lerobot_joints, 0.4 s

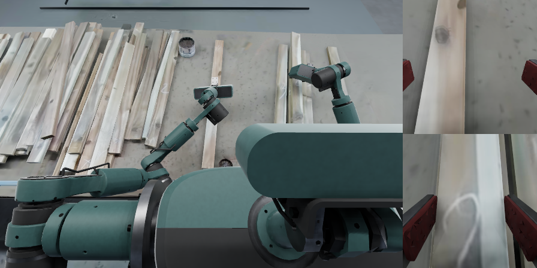R joints 142 -91 66 72 6 -84 -141, 638 -348 87, 62 2 -78, -21 -96 -19, 49. L joints -108 -116 139 -83 28 73 -51, 580 27 75, 70 -24 -67, -10 -97 23, 84. Camera -2 105 759, 45 0 -89, 0 -100 0
{"right_j1.pos": 141.8, "right_j2.pos": -91.2, "right_j3.pos": 66.2, "right_j4.pos": 71.7, "right_j5.pos": 5.6, "right_j6.pos": -84.0, "right_j7.pos": -140.6, "right_grip.pos": 57, "left_j1.pos": -108.3, "left_j2.pos": -115.9, "left_j3.pos": 139.2, "left_j4.pos": -82.6, "left_j5.pos": 28.4, "left_j6.pos": 73.1, "left_j7.pos": -51.2, "left_grip.pos": 98}

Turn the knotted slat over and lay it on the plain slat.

{"right_j1.pos": 141.1, "right_j2.pos": -93.8, "right_j3.pos": 73.0, "right_j4.pos": 77.3, "right_j5.pos": 12.1, "right_j6.pos": -82.8, "right_j7.pos": -137.9, "right_grip.pos": 6, "left_j1.pos": -107.4, "left_j2.pos": -116.6, "left_j3.pos": 133.1, "left_j4.pos": -89.5, "left_j5.pos": 17.7, "left_j6.pos": 68.1, "left_j7.pos": -50.9, "left_grip.pos": 98}
